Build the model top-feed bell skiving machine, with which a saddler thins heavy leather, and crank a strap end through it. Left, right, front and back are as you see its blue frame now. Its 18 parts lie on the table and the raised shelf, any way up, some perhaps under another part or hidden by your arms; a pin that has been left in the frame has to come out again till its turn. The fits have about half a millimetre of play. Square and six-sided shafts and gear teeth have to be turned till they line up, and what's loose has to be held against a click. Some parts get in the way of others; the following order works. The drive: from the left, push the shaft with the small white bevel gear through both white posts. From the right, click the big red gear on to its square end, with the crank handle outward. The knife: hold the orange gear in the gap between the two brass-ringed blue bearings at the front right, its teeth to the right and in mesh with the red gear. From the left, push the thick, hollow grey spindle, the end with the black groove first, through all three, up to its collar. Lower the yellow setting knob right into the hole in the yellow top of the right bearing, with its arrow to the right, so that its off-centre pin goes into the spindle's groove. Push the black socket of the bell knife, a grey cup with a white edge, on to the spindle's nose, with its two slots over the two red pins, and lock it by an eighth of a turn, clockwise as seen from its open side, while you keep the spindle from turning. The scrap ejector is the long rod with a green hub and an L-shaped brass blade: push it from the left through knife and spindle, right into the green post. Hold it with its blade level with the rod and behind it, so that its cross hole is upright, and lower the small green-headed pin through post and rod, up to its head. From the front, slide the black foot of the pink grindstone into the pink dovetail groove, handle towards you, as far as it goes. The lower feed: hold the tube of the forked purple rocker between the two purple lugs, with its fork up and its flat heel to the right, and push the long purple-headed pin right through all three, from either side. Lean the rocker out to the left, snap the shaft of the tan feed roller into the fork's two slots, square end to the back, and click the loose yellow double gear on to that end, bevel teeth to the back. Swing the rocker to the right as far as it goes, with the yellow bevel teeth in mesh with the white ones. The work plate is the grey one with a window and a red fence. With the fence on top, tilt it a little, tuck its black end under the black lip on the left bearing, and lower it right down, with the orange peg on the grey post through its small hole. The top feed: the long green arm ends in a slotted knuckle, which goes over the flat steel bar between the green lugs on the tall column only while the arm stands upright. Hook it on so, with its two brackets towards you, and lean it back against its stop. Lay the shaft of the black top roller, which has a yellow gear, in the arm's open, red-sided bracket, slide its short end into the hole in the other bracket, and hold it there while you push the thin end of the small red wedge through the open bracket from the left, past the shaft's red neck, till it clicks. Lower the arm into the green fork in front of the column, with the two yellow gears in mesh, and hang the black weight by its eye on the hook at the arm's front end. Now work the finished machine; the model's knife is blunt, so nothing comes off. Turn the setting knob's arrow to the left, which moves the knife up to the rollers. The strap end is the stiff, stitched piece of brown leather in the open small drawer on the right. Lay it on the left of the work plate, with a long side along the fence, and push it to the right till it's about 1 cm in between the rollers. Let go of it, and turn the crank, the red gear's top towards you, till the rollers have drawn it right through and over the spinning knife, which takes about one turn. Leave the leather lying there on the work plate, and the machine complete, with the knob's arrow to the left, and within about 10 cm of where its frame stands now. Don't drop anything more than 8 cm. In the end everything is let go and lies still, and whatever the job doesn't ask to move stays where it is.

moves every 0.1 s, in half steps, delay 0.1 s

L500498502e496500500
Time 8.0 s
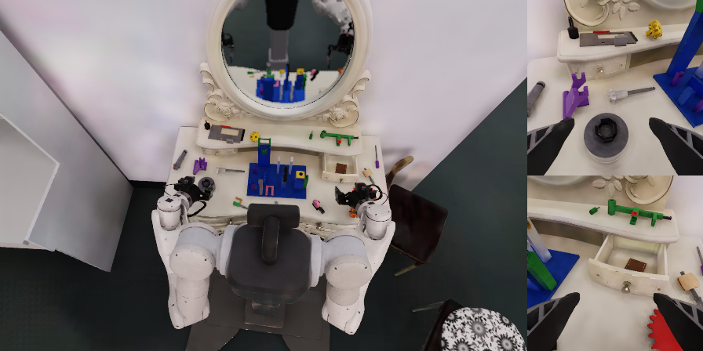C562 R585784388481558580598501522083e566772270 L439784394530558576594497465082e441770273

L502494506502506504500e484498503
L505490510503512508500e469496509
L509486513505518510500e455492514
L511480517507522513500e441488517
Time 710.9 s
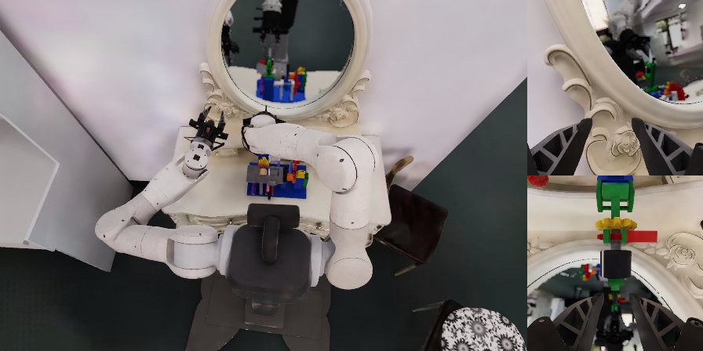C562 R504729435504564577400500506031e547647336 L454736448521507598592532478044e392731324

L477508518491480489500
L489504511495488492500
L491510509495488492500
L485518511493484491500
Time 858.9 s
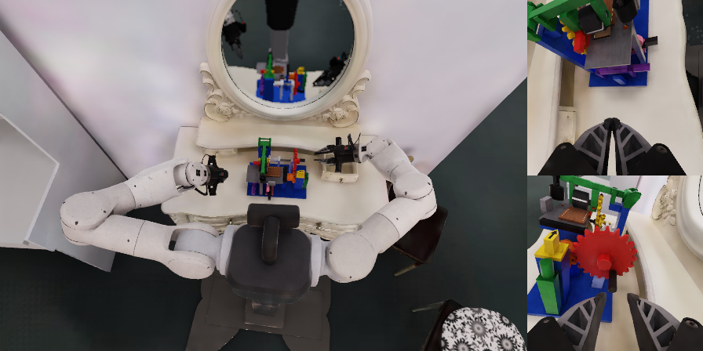C562 R557780420414548518506475597026e611706343 L466775393543582539505541409000e389688317

L552536480506488477500
L544532478504490482500
L544532478504490482500
L552536480506488475500
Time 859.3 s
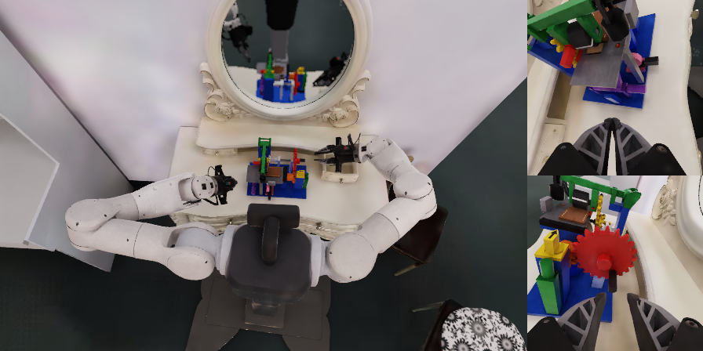C562 R557780420414548518506475597026e611706343 L475780391550572548519545413000e387698319

L544534474502490480500
L542534476503490482500
L554536477506488477500
L544536476503492482500
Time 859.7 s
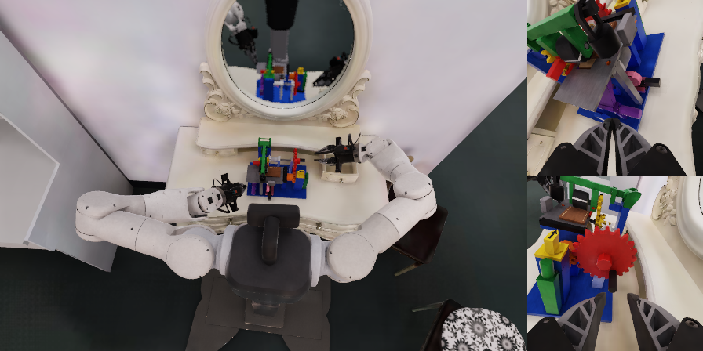C562 R557780420414548518506475597026e611706343 L485787387556561556534545417000e390702329

L542538476503492482500
L549540482506486477500
L540538477501490484500
L540536479503490484500
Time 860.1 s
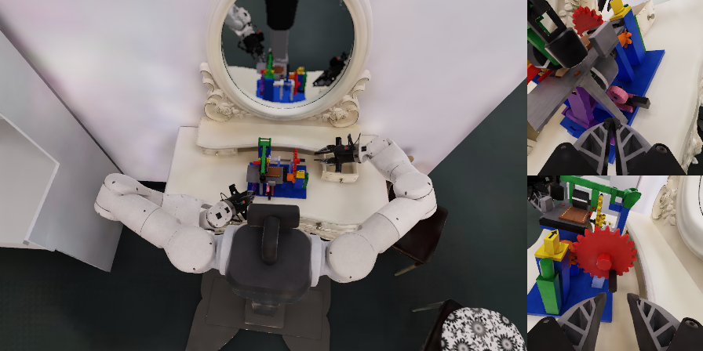C562 R557780420414548518506475597026e611706343 L494793383559551562545542421000e398709344

L543530486506488479500
L542534478503492482500
L521520490501496492500
L517516493501496492500
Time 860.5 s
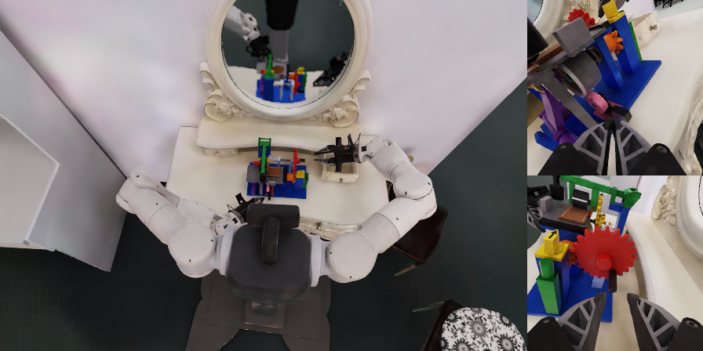C562 R557780420414548518506475597026e611706343 L501799381561543567555539426000e406721352

L520514496503494490500
L521518490503496492500
L518514495503496494500
L514512495501496494500
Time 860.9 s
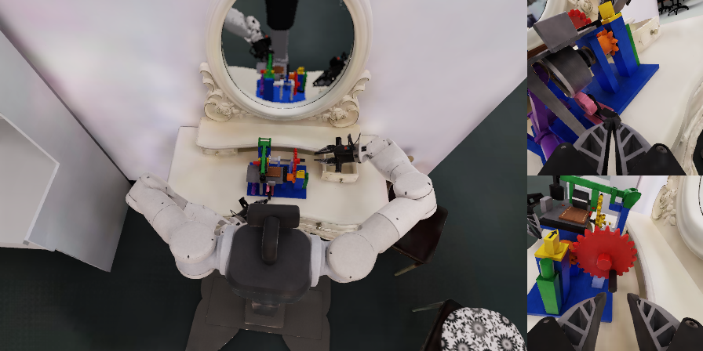C562 R557780420414548518506475597026e611706343 L505801380560537571560537429000e410727354

L512508495501498494500
L510506495
L510506497502498496500
L510506497
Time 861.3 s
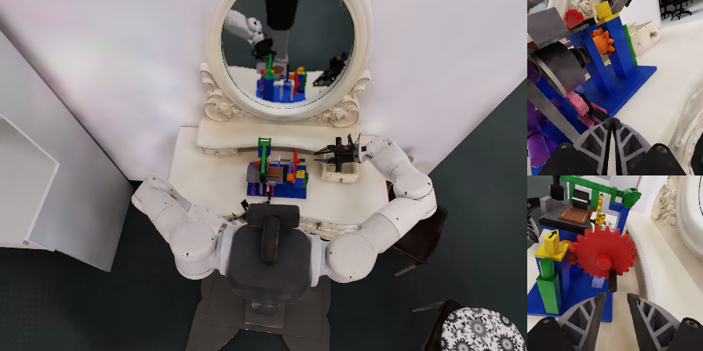C562 R557780420414548518506475597026e611706343 L507802379560534572562536431000e412731355

L508506497500498496500
L506504500
L504502498
hold
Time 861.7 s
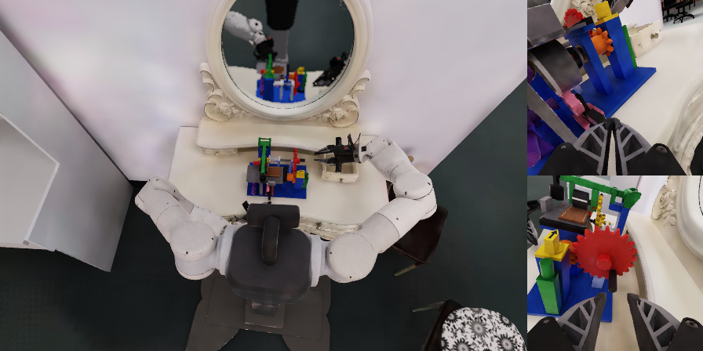C562 R557780420414548518506475597026e611706343 L508803379560533572564535431000e414733355

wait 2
L500500504
L499502508502498500500
L497502510
L497502508
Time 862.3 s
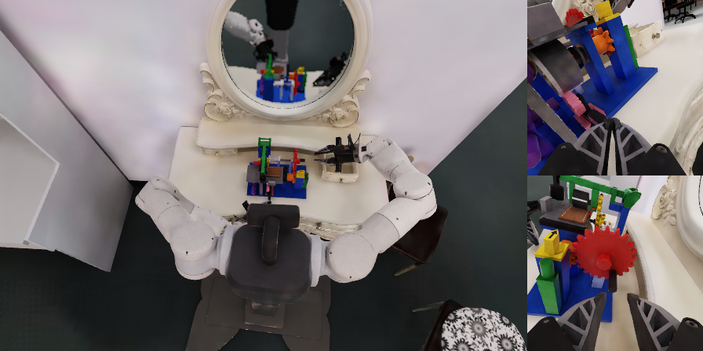C562 R557780420414548518506475597026e611706343 L507803380560533573564535432000e414733355

L497502508
L497502510
L497500508
L499500506
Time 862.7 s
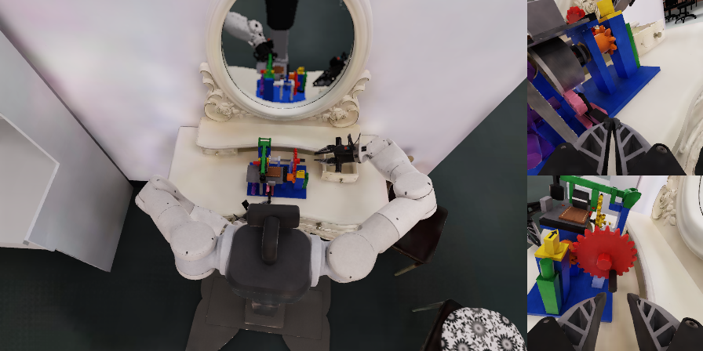C562 R557780420414548518506475597026e611706343 L507804381560533573564535432000e414733355

L499500506
L499500506
L499500508
L499500508
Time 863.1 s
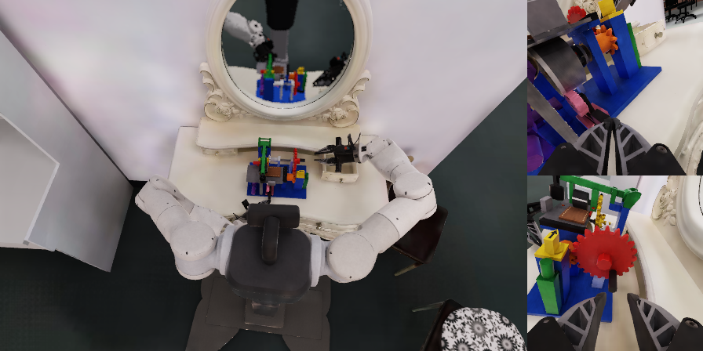C562 R557780420414548518506475597026e611706343 L507804382560533573564535432000e414732355

L499500508
L499500506
L499500506
L499500508
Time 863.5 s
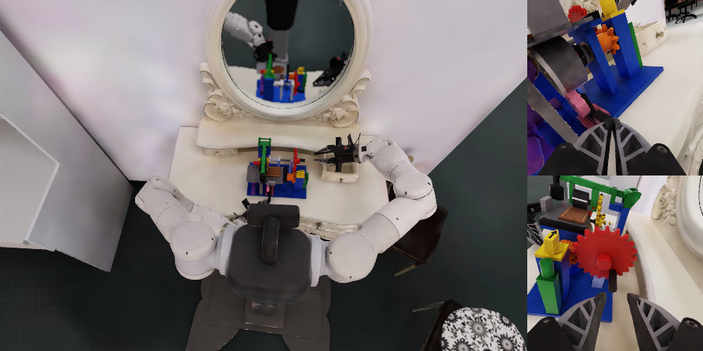C562 R557780420414548518506475597026e611706343 L507804382560533573564535432000e414732355

L499500508
L499500508
L499500508
L499498508
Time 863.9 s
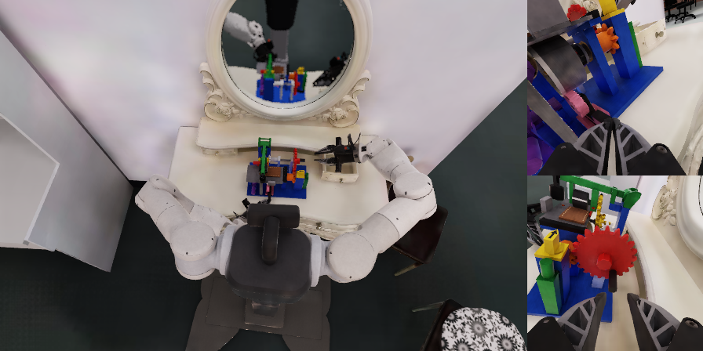C562 R557780420414548518506475597026e611706343 L507804382560533573564535431000e414732355

L499498508
L500500500
hold
hold
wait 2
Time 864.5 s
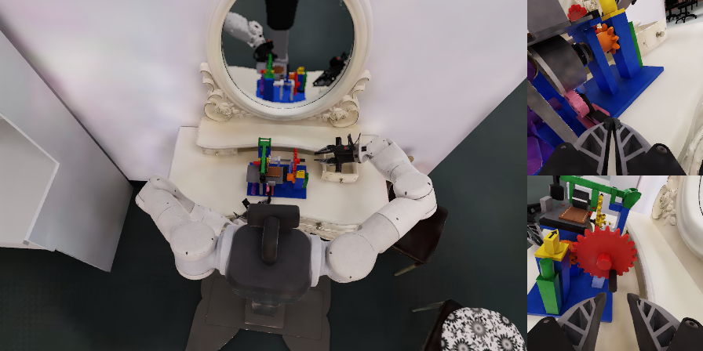C562 R557780420414548518506475597026e611706343 L508804382560533573564535432000e413732355

L497496486
L494490470
L483466461498502500540
L473442464496502500540
L469426468498500498535
